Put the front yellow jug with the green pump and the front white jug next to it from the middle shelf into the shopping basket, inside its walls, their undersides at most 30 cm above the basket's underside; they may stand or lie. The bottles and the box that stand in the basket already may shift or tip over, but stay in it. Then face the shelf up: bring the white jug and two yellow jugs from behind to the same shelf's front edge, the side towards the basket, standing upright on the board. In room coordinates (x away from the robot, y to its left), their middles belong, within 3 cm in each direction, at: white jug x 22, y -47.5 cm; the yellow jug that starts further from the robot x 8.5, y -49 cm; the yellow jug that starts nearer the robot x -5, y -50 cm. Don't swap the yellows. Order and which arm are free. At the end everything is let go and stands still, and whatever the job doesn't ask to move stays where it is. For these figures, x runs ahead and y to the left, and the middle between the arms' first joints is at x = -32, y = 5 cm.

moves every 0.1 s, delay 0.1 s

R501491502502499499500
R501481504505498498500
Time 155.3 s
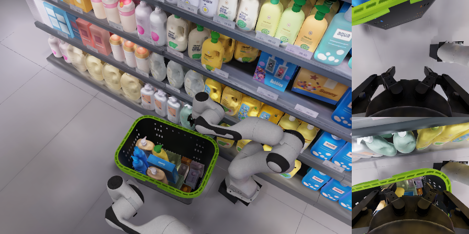C556 R531884481500600500578501438085e623801406 L437888364503600495574495433085e524800290

R503461509510496495500
R507444512514494492500
R510429514518494490500
R511421515520494490500
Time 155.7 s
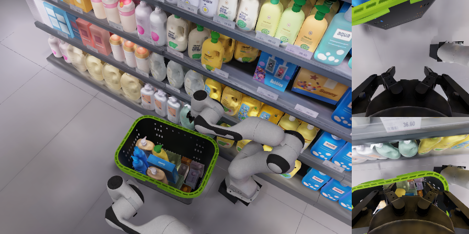C556 R530871485504599511582503443085e623801405 L437888364503600495574495433085e524800290

R512419516520494490500
R512420516520493489500
R512421517520493489500
R511422518520492488500
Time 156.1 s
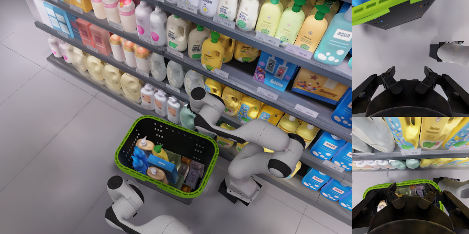C556 R532847489510594533586508449085e624803402 L437888364503600495574495433085e524800290

R510422519519492488500
R510422518519493488500
R510421518519493488500
R509421519519493488500
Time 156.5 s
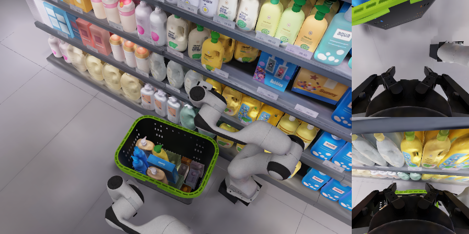C556 R534823494514584553590511459085e622803400 L437888364503600495574495433085e524800290

R508421519519493487500
R507422519519493487500
R506422519518494487500
R504423520518494488500
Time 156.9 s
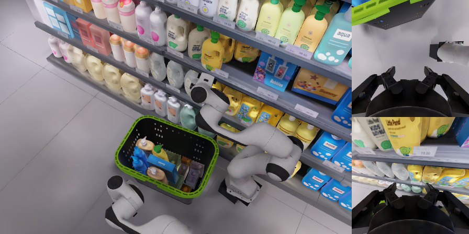C556 R537799499516569571594510468085e621803399 L437888364503600495574495433085e524800290

R502422521518494488500
R500422523518493488500
R500422525518493488500
R501422527517493489500
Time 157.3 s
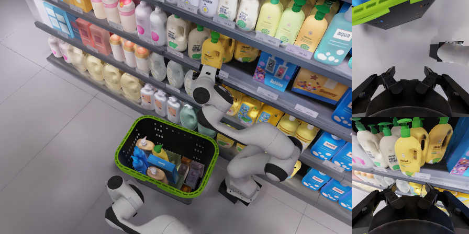C556 R539776503517551584597506477085e619802399 L437888364503600495574495433085e524800290

R505428532514495490500
R509433537512496492500
R510449536507497494500
R509462534504498495500
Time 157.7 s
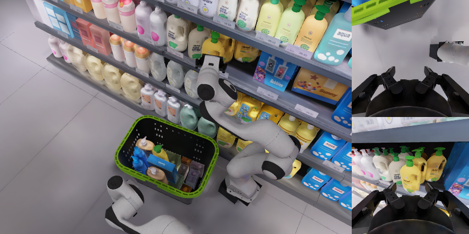C556 R542756510515538591598503483085e617801400 L437888364503600495574495433085e524800290

R503478525502499496500
R499487517501500497500
R496493511
R496495508
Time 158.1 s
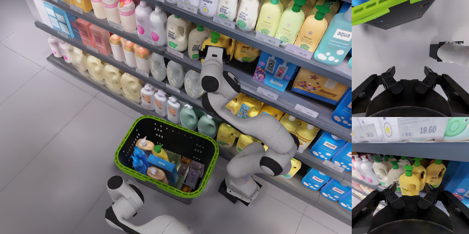C556 R544752515515537592599502484085e615799403 L437888364503600495574495433085e524800290

R497495507
R497496506
R497496506
R497498505
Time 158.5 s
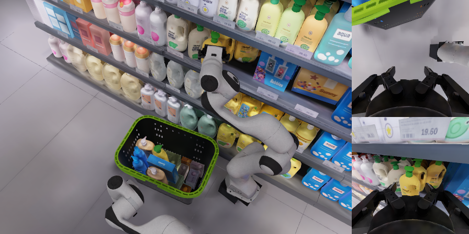C556 R544751516515536592599501483085e615799404 L437888364503600495574495433085e524800290

R498498503
hold
hold
R502500498
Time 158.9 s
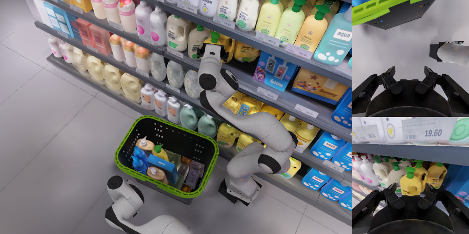C556 R543750517516536592599500483085e613798405 L437888364503600495574495433085e524800290

R502501498
R502501498
R502501498
R502501498
R501501498
R501501498
R502501498
R502502498
R502502498
R502502498
R502502498
R502502498
R502502498
R501502499
R501502499
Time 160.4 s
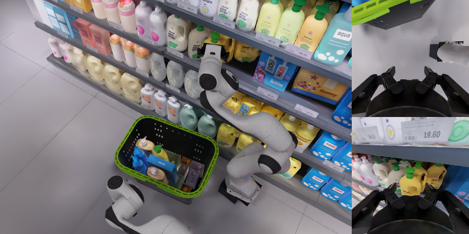C556 R543750517516536592599500483085e614798404 L437888364503600495574495433085e524800290

R500502500
hold
hold
hold
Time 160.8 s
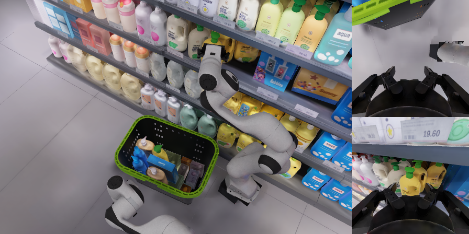C556 R543751517516536592599500483085e614798404 L437888364503600495574495433085e524800290

hold
hold
R500501507500500500485
R502503514500500500485
R503505529500500500486
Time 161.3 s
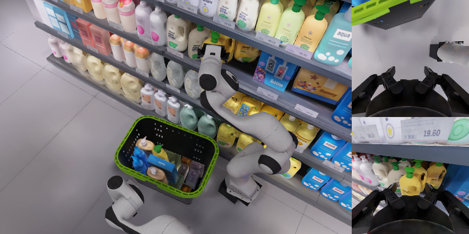C556 R544751517516536592598499483070e614798404 L437888364503600495574495433085e524800290

R504507542
R502505540
R501505542
R498503539
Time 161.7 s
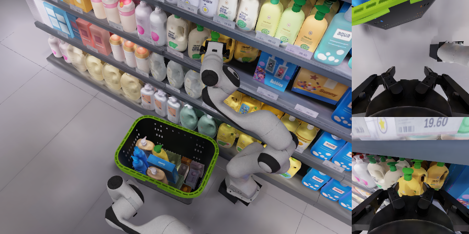C556 R546754524516537592598500482070e614798405 L437888364503600495574495433085e524800290

R497501537
R496500532
R496499528
R496498525
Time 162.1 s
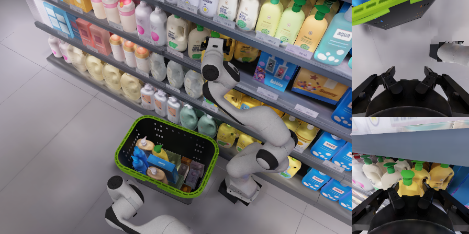C556 R547756533516537591598500482070e613797408 L437888364503600495574495433085e524800290

R496497523
R495496519
R495496516
R494495513
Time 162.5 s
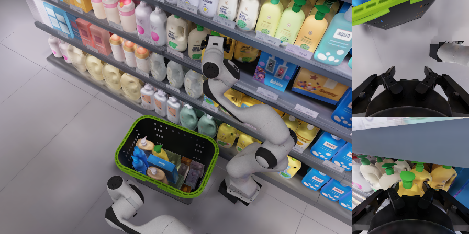C556 R548756536516537591598500482070e612797409 L437888364503600495574495433085e524800290

R494495512
R494495512
R494495512
R494495511
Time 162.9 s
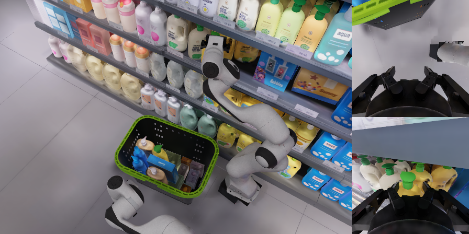C556 R547756537516536592599500483070e612796410 L437888364503600495574495433085e524800290

R495496508
R497495504
R498496501
R500497499
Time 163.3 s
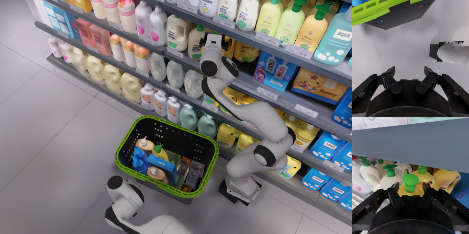C556 R546755539516536592599499483070e610796411 L437888364503600495574495433085e524800290

R501499498
R501501498
R501502498
R501502498500500500460
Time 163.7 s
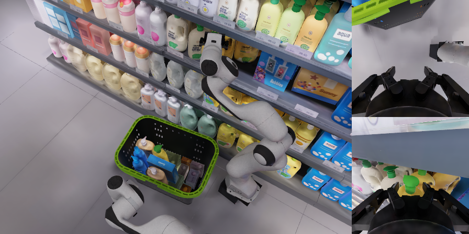C556 R546754539516536592599500483070e610796412 L437888364503600495574495433085e524800290

R501502498500500500460
R501502498500500500460
R501502498500500500464
R501502498500500500480
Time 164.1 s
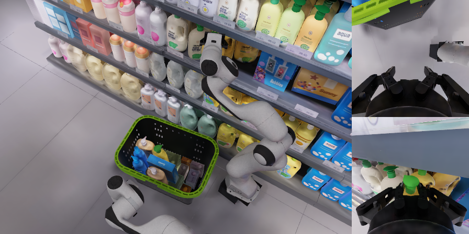C556 R546754539516536592599500483031e610796412 L437888364503600495574495433085e524800290

R501503498499500500486
R501503498499500500486
R501503498499500500486
R501502498
R501502498
R501502498
R501502498
R501499498
R501495498
R501493499
R501491499
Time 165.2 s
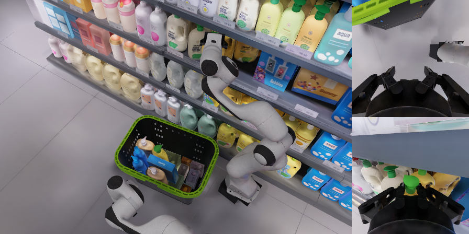C556 R546754539516536592599500483031e610796412 L437888364503600495574495433085e524800290

R501491499
R500491500
R500491500
R500491501
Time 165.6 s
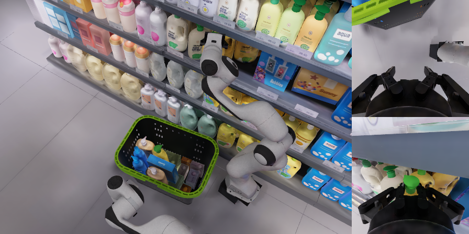C556 R547754539516536592598499483031e610796412 L437888364503600495574495433085e524800290

R500491501
R500491501
R499491501
R498491501
R497491502
R497491502
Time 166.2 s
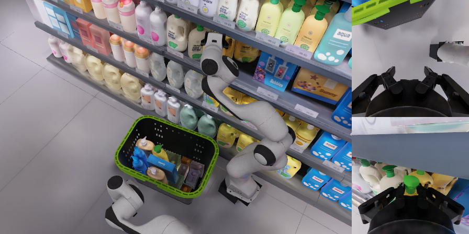C556 R547754538517537591598498482031e610796412 L437888364503600495574495433085e524800290

R497491502
R497491502
R498491501
R499492501
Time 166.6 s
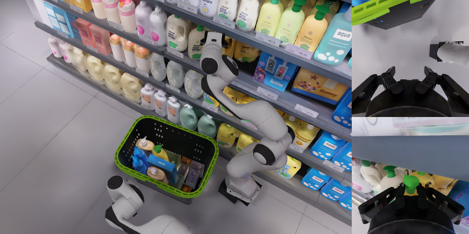C556 R546754539516538591599499483031e610795413 L437888364503600495574495433085e524800290

R500494500
R500496500
R500498500
hold
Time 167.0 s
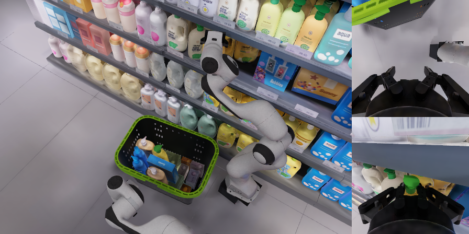C556 R546752539516537591599500483031e609795413 L437888364503600495574495433085e524800290

hold
hold
hold
hold
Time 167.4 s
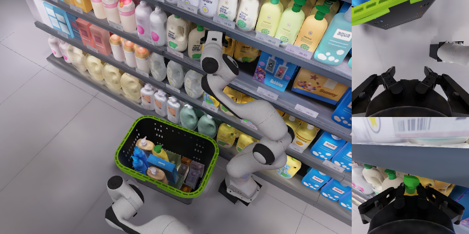C556 R546752539515537592599500484031e609795413 L437888364503600495574495433085e524800290

R496499493504500498490
R492497487506500496490
R486494477511500493490
R485491469515501491490
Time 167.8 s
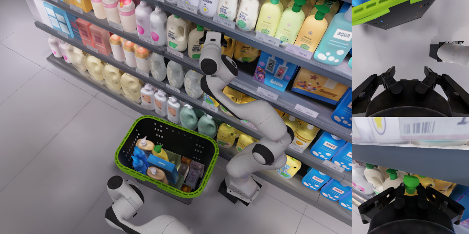C556 R544751538516534593599498484031e609795412 L437888364502600495574495433085e524800290

R485488464517501491490
R488486460518501491490
R489478457511501496490
R489470455505501500490
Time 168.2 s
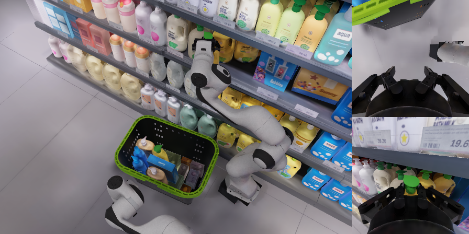C556 R535747528516518597598490485031e608796408 L437888364502600495574495433085e524800290

R489474453500500503490
R487480453496498504490
R483489455493495504490
R488495468493495503490
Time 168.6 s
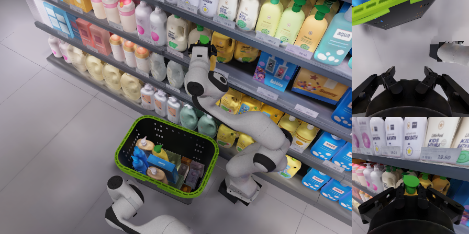C556 R529740514513519597599493488031e608797406 L437888364502600495574495433085e524800290

R487505471493494502490
R485512471493494501490
R482519467493493501490
R487517470494494501490
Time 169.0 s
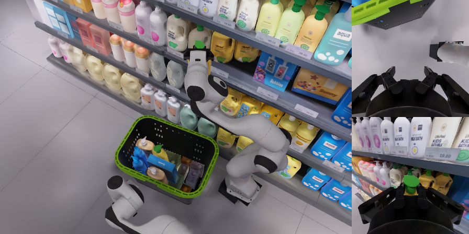C556 R523742506506524597600494495031e608797406 L437888364502600495574495433085e524800290

R490524471495494501490
R494532473496495501490
R496541473496495501490
R501536478497497501490
